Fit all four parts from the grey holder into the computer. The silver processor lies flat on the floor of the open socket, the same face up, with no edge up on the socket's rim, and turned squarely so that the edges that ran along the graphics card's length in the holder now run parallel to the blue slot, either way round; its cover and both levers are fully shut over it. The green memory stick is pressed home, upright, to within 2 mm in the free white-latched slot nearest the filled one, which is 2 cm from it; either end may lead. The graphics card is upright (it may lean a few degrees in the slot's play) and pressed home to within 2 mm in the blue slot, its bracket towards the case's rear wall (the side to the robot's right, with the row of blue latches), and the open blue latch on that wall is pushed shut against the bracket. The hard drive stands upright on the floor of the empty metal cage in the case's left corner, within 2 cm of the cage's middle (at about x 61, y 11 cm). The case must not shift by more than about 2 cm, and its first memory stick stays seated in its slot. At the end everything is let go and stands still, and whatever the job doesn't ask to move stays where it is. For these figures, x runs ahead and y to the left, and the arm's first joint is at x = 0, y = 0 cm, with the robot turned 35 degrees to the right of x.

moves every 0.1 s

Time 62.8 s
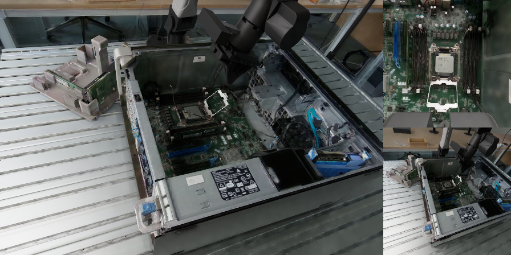C549 R539594372469594488465501594000

R515537500501504500500
R506540496501504501500
R500529492500503501500
R496518489499503500500
R493507489
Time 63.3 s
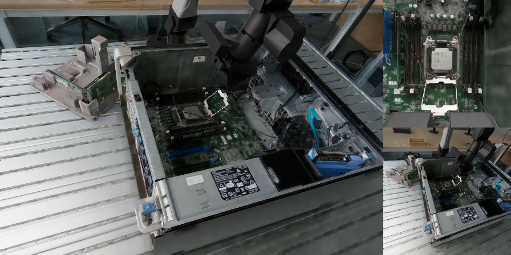C549 R539601373469594490467499594000

R489501489
R486497490
R486492490
R485489490
R485487489
